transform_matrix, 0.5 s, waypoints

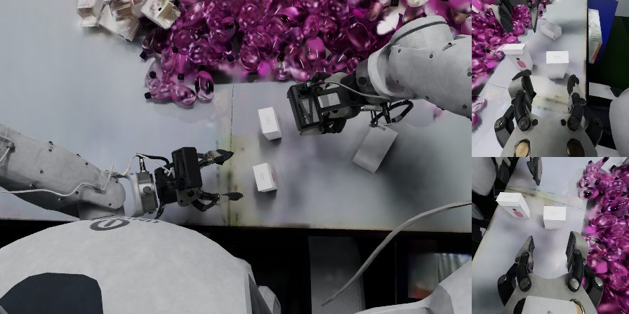R 315 -149 88, -19 77 -61, 96 27 5, 66. L 204 -25 77, 22 -90 -37, -97 -23 0, 66. Camera 154 -194 854, 11 21 -97, 2 -98 -21
right matrix: -0.198 0.962 -0.187 0.315 0.574 0.268 0.774 -0.149 0.795 0.046 -0.605 0.088; gripper: 0.066
left matrix: 0.089 -0.972 0.217 0.204 -0.357 -0.234 -0.904 -0.025 0.930 0.003 -0.368 0.077; gripper: 0.066

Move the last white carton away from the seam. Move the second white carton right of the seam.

right matrix: -0.120 0.974 -0.192 0.319 0.500 0.227 0.836 -0.133 0.858 0.004 -0.514 0.082
left matrix: 0.096 -0.972 0.213 0.187 -0.390 -0.234 -0.891 -0.026 0.916 0.002 -0.402 0.079
